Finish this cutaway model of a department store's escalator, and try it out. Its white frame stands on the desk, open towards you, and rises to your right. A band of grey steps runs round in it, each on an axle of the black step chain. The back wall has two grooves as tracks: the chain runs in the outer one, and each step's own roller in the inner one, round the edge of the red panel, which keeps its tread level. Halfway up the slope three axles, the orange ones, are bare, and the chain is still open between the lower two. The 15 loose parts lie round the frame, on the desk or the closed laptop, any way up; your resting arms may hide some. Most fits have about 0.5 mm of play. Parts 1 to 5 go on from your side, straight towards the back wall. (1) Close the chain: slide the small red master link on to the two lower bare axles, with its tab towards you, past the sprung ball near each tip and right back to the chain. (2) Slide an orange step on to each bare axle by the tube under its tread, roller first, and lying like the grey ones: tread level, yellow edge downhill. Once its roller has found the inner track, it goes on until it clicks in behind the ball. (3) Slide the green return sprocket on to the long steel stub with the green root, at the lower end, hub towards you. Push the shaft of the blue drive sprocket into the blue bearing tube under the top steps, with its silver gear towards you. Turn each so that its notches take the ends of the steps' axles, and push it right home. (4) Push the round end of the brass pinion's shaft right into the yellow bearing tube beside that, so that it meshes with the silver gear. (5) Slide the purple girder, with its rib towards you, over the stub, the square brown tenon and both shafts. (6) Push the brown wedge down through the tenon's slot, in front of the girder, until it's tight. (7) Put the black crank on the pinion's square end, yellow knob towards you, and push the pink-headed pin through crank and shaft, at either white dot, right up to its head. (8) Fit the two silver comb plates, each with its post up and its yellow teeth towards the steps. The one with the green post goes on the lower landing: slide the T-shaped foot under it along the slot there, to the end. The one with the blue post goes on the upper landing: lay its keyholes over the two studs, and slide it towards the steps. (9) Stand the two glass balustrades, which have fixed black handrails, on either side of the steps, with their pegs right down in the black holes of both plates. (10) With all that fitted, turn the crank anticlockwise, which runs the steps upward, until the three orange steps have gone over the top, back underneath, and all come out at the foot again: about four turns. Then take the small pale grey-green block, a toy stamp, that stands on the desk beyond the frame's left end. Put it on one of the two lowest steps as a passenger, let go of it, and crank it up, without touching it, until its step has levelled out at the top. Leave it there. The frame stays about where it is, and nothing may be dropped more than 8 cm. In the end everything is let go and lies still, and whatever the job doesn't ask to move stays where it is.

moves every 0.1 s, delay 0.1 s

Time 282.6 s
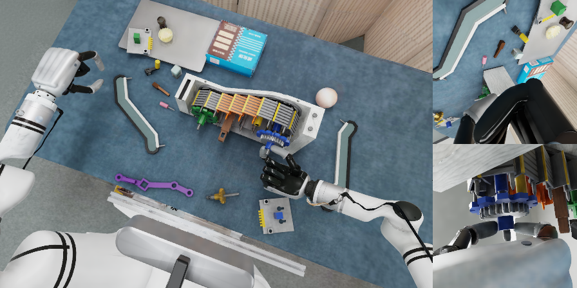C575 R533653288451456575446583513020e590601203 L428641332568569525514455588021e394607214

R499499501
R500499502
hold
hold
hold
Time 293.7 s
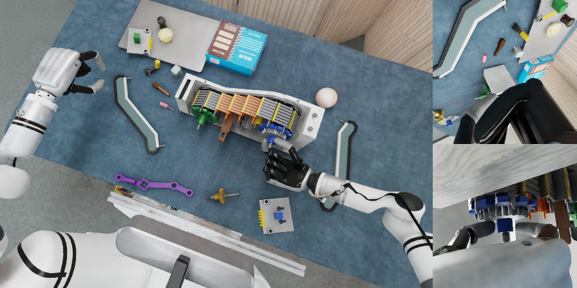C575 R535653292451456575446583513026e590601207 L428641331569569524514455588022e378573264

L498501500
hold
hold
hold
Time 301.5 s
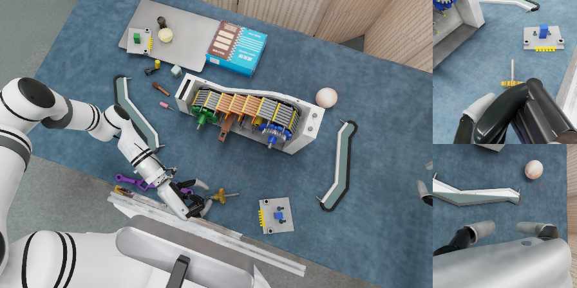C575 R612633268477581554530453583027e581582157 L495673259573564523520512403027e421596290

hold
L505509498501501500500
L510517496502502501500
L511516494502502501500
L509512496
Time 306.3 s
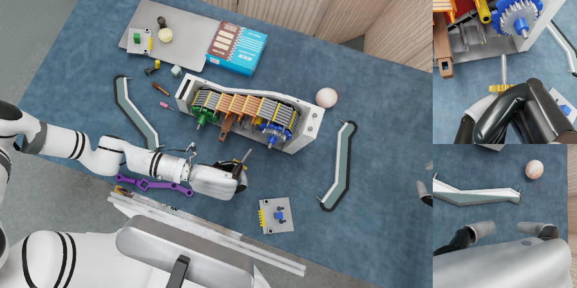C575 R612634268477581554530453583028e581582157 L514658277552576538578476442016e406600281

L510489512490485500490
L511488512490485500490
L507496509493490500490
L504501507497496499490
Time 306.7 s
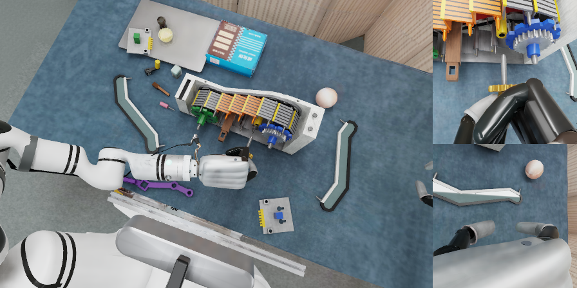C575 R612634268477581554530453583028e581582157 L518654282546581537587469461016e403603276

L503505506
L503502504
L503500501
hold
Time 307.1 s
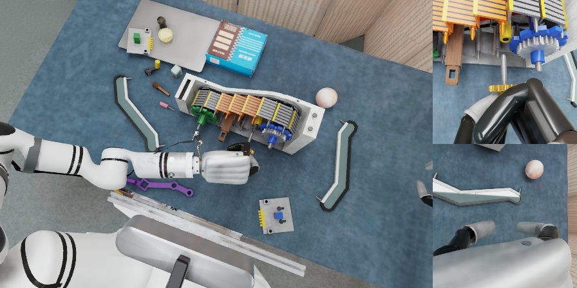C575 R612634268477581554530453583028e581582157 L518656283545581537587469462017e403604275

hold
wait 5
L501499502
L502499505
L502500506
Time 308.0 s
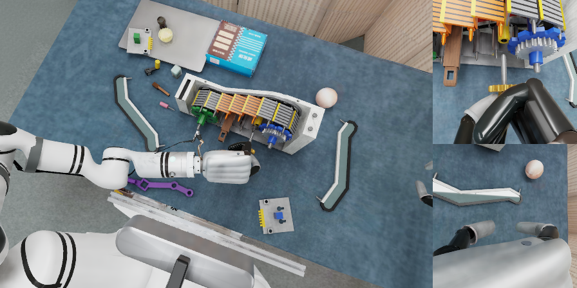C575 R612634268477581554530453583028e581582157 L519655284546581537587468462017e404604276

L502500506
L502500506
L502500506
L501500506
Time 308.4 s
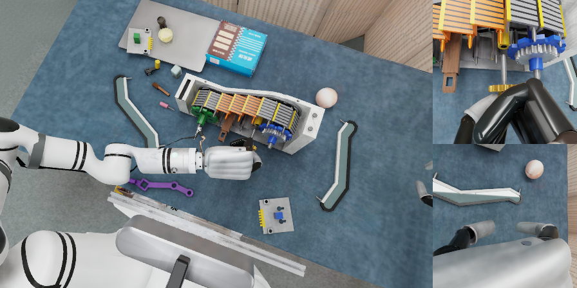C575 R612634268477581554530453583028e581582157 L520655286546581537587469462017e405604277

L502499506
L502500506
L501500506
L501500504
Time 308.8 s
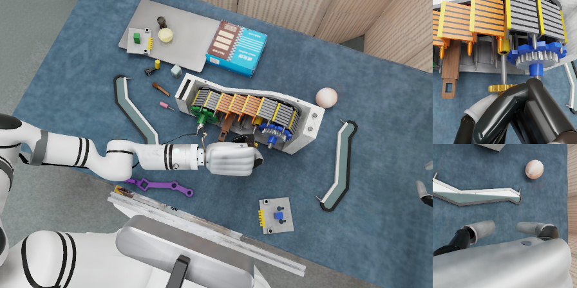C575 R612634268477581554530453583028e581582157 L521655288546581537587468462017e406603278

L500500504
L500501504
L500500504
L500500503
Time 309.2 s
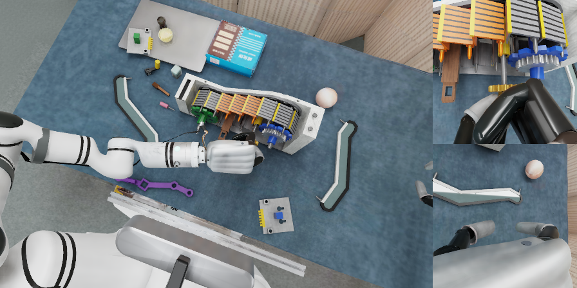C575 R612634268477581554530453583028e581582157 L521655289546581537587468462017e407603279

L500500504
L500500504
L500500503
L500500502
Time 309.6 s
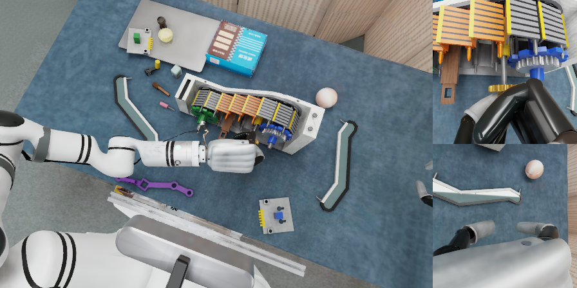C575 R612634268477581554530453583028e581582157 L521655290546581537587468462017e407603279

L499499502
L499499502
L499500502
L499500502
L500499502
hold
L501500502
L502501502
L503501505
L503500507
L503500505
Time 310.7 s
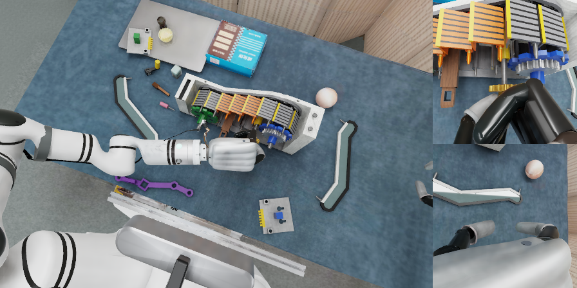C575 R612634268477581554530453583028e581582157 L522655292546581537587469462017e408603280

L503501504
L503501505
L503501504
L503501504
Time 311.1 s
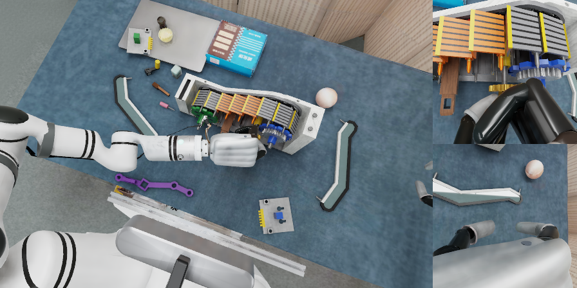C575 R612634268477581554530453583028e581582157 L523655294546581538587469462017e410602281

L503501504
L502501503
L502501502
L502501502
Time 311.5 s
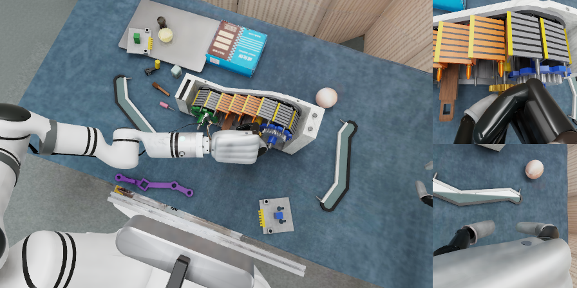C575 R612634268477581554530453583028e581582157 L523655295546581538587469462017e411602282

L502501502
L502501502
L502501502
L500500500
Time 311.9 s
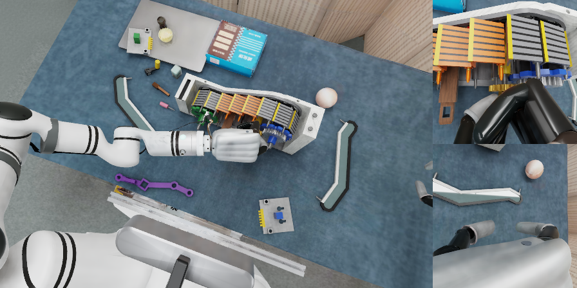C575 R612634268477581554530453583028e581582157 L524655296546581537587468462017e411602282

L500500500
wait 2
L501501499
L502502499
L503502500
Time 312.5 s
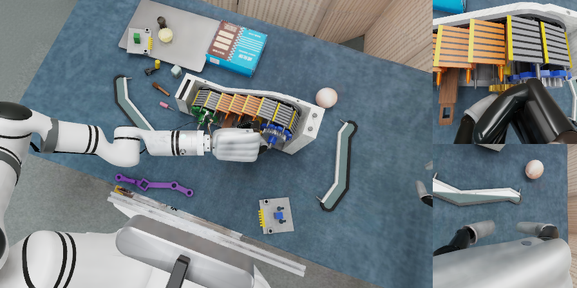C575 R612634268477581554530453583028e581582157 L524655296546581538587468462017e411602282

L503502502
L500500500
L500500500
hold
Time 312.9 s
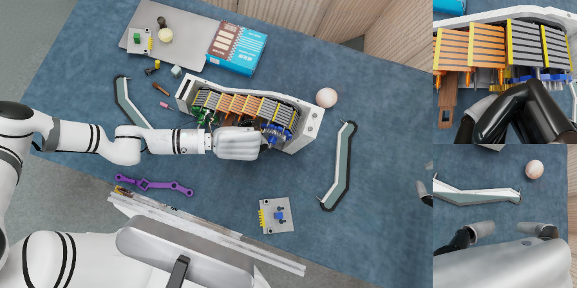C575 R612634268477581554530453583028e581582157 L524655297546581538587469462017e412602283

hold
L501501500
L502502501
L502502500
L501502500
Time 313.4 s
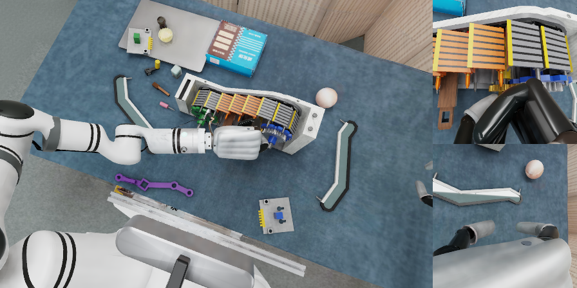C575 R612634268477581554530453583028e581582157 L525655297546581537587468462017e412602283

L500500500
hold
hold
hold
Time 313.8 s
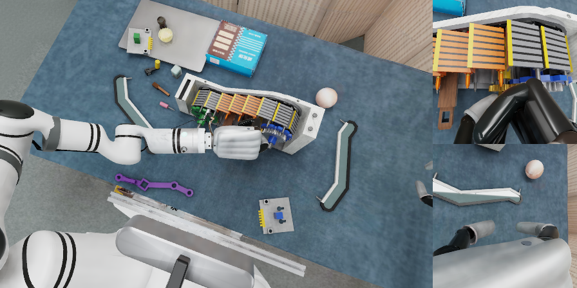C575 R612634268477581554530453583028e581582157 L524655297546581537587468462017e412602283

hold
L500500500500500500515
L500500500500500500515
L500500500500500500510
L500501499
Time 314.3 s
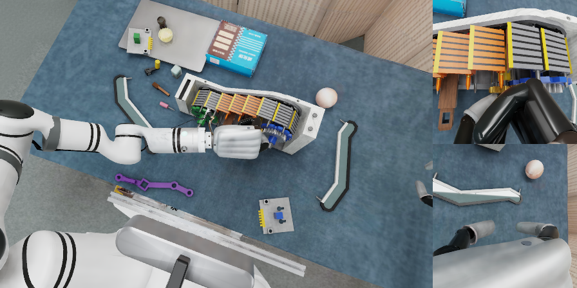C575 R612634268477581554530453583028e581582157 L525655298546581538587468462020e411601283

L500501498
L500501498
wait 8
L497493496
L494485491
L485479488500503501496
L477478486500506502500
